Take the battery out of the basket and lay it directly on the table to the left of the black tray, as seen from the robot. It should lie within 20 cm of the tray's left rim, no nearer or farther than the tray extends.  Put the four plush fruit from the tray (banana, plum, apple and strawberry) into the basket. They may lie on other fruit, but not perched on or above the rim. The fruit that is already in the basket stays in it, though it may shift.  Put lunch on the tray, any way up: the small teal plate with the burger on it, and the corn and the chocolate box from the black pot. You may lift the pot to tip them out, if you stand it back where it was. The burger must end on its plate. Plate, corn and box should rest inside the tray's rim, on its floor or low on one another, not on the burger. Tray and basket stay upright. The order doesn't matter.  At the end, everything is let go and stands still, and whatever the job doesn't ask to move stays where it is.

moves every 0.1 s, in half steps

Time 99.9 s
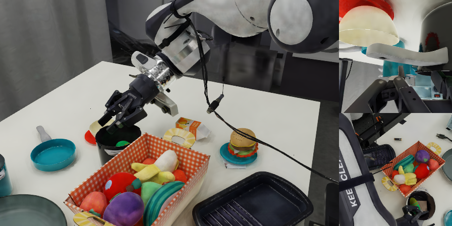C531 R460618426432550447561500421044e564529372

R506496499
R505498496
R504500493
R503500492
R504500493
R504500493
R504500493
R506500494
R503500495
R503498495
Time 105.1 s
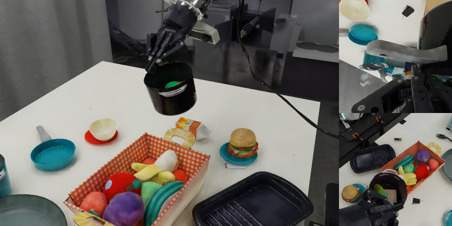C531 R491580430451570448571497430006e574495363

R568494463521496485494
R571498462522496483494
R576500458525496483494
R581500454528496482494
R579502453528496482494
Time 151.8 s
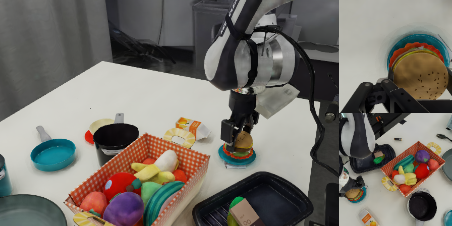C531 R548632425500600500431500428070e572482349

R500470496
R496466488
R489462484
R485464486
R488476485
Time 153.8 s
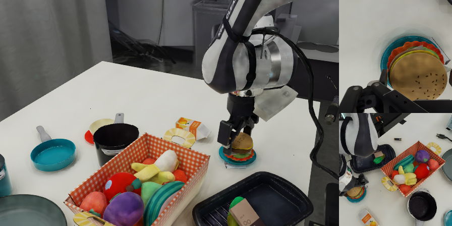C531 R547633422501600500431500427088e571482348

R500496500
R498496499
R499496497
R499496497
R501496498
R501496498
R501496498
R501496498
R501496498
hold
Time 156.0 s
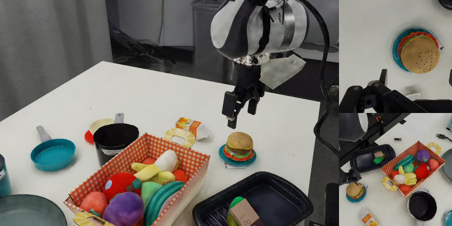C531 R550613426501600501431502427088e579473340

R521396511496500502460
R516416508496500502460
R507450504497500501460
R502476501498500499460
R497494501498500499460
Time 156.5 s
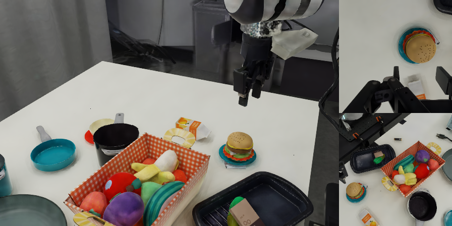C531 R552600428500600501431500428052e586467335

R497502501498500499460
R497502501498500499464
R499502502498500499473
R499500502498500499483
R500500504498500499492
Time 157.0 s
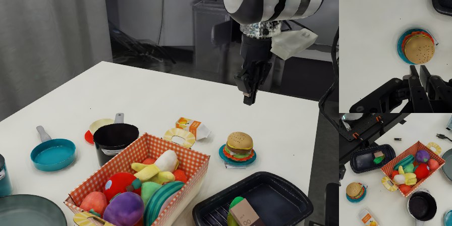C531 R552600427500600500431500427011e586467335

R498500506
R498500506
R497500508
R496500507
R497502505
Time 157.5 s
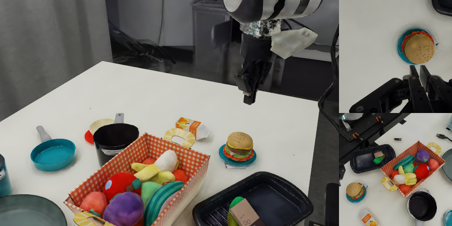C531 R552599427500600499431500427011e586467335

R498502503
R499504502
hold
hold
hold
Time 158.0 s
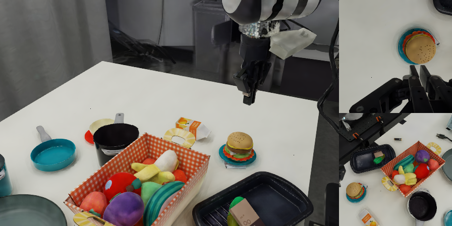C531 R552600428501600499431500427011e585468336

hold
R503502499e499500502
R516512501493506500500e492506509
R534526502484510499500e481516523
R553542505475516498500e468530539
R565556510468520501500e457546558
R571566514462520504500e447562573
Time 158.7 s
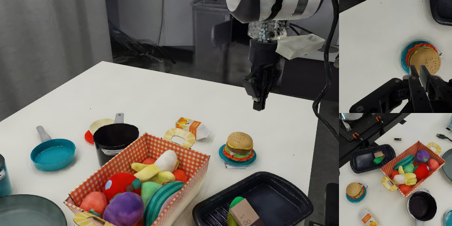C531 R560605426501599486424492436011e582471340

R571572519459522509500e441580586
R565574524457522516500e438596595
R552572530459520524500e439612601
R537568540464516531500e445626602
R521562546469510537500e452638602
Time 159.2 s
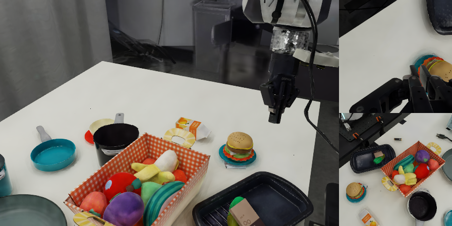C531 R571615427484591461418466454011e573486354

R506556554475506543500e462646599
R495552556480500547500e472654593
R487548558486494548500e483656586
R483546553491486549500e493656578
R480544547495482549500e502650568
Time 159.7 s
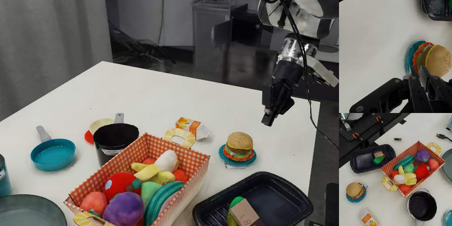C531 R567620434458576450432438462011e567509368

R479540537497480546500e510640559
R483538527499478542500e517626548
R488532519500480538500e520608539
R494526513500482531500e523586531
R501520513501488522500e523562524
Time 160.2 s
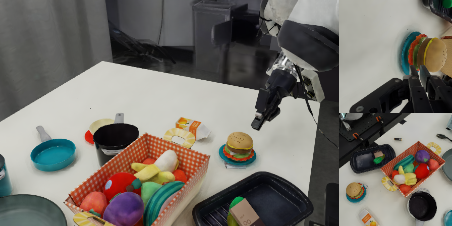C531 R561625436448563443453423458011e567527374

R510514514503492514500e520538517
R514508516504498509500
R514502516505500508500
R514500516505502508500
R514500516503502507500
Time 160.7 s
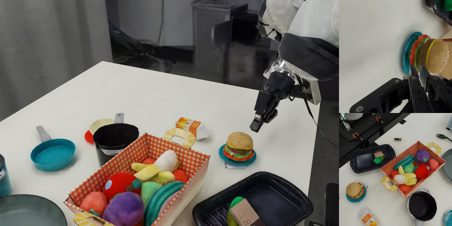C531 R561626437448562441457422456011e568531375

R513502513503502507500
R511502509
R505502503
hold
R492502497
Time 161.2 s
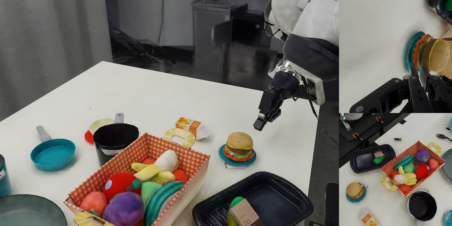C531 R563626438446561443458421455011e571532376

R492500497
R493500496
R495502497
hold
hold
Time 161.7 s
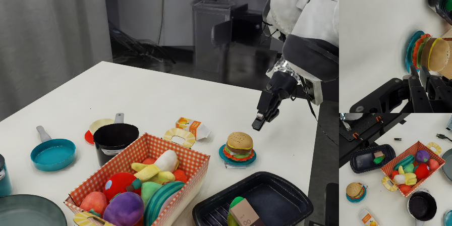C531 R562626438446561442459421455011e570532376

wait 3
R499506497
R498510496
R496512495
R495516497
R492518497
R494518498
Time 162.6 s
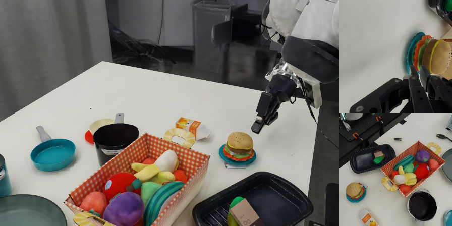C531 R561628436446560441459420456011e570533376

R493520500
R492522502
R492520502
R492522502
R492522502
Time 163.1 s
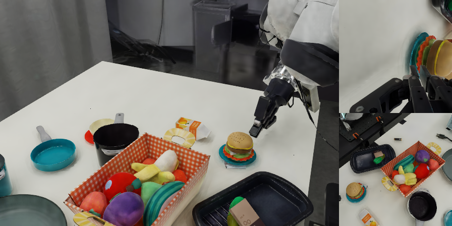C531 R560630436446560441459420456011e569534376

R492520502
R494522501
R494524501
R496518502
R497518505
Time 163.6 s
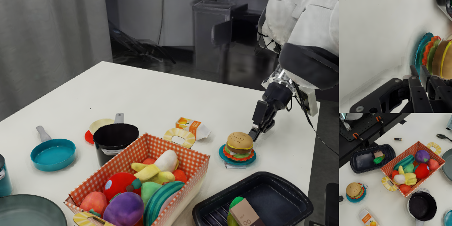C531 R559633435446560441459420456011e569536376

R497518505
R498520506
R498522506
R498522506
R498522506
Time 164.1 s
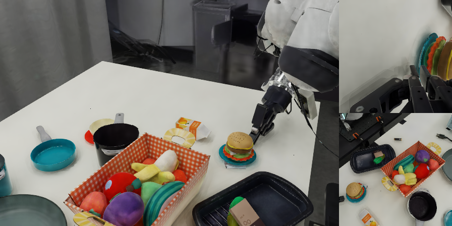C531 R559636435446560441459420456011e569537376

R500522507
R499522509
R499526509
R500500500500500500500
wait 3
R494502494
R487504487
R481504481
R479504477
R477504476
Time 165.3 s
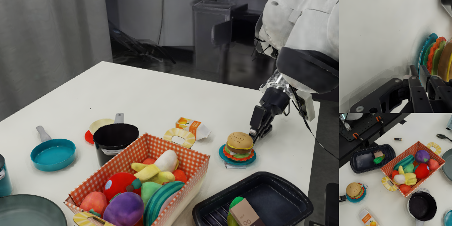C531 R557636433446559440459420457011e568537375

R481504478
R482504479
R486504484
R489504488
R490504489
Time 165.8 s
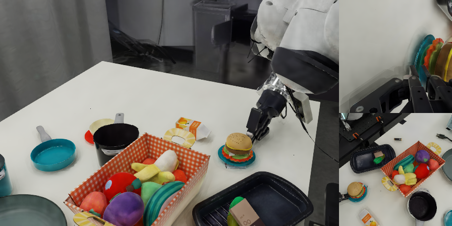C531 R555636430446559439459419458011e565536373

R493504493504502500489
R495504497504502500489
R496504500506502502491
R497502501506502502500
R499502502506502502500
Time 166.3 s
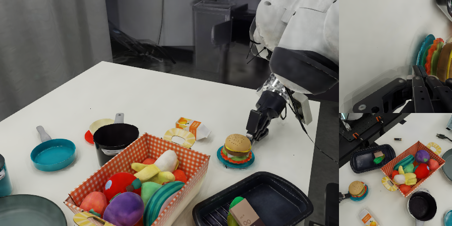C531 R554636429446559439459419458003e564536373

R497502501506502502500
R498502503
R498504503
R498504503
R498504503
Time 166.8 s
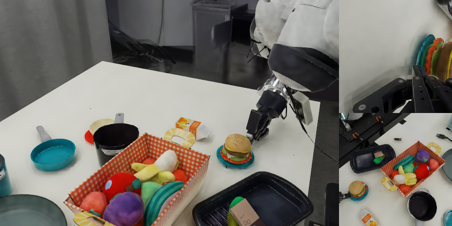C531 R554636429445560441459420457003e563534372

R499504502
R499504502
R501504503
R501504503
R501504503
R501504503
R501504503
R501504503
R501484503495500504497
R500464500489500510497
R502432494486488510497
R502398485485478512497
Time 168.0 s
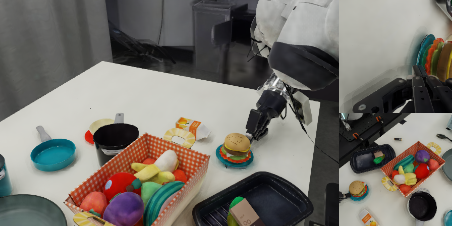C531 R553634428444558440461418457003e563533372

R509378459485464509497
R521372433488454504497
R527392413488452500497
R526414398490454496497
R522436401490462496497
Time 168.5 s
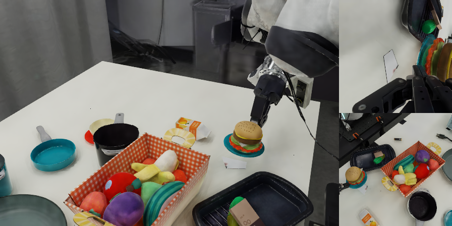C531 R554620418459555427475416451003e560527368

R524450395490464496497
R528456392489464498497
R531456402491468499497
R531464402491468499497
R529470402491468499497
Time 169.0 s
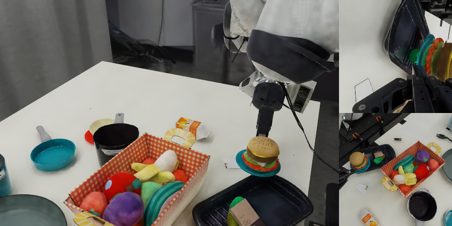C531 R556619401476554419486416448003e550525358

R527474413492470497497
R524494432495472497497
R523504453498476496497
R522510469498478496497
R523512479498482496497
